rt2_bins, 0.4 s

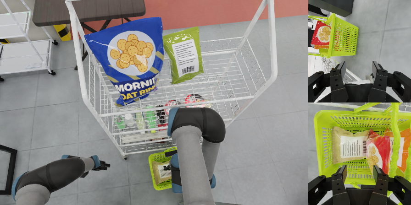R 291 -152 307, -1 0 -100, 9 -100 0, 50. L 374 301 200, -20 -82 -53, -15 56 -81, 50. Camera 152 1 1651, 42 -7 -91, -15 -99 1

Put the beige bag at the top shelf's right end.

0 128 130 123 128 128 128 105 128 128 128 128 128 128 105
